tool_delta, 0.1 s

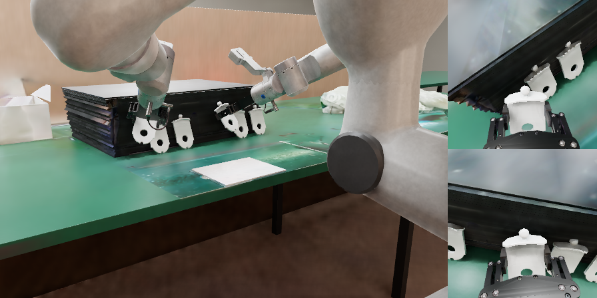R 8 184 1153, -63 44 64, 64 -17 75, 51. L -193 173 966, -26 52 82, 96 24 15, 51. Camera 276, 0 25 97, 100 0 0

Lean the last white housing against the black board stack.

R493494508496508507459 L490487511512507486460
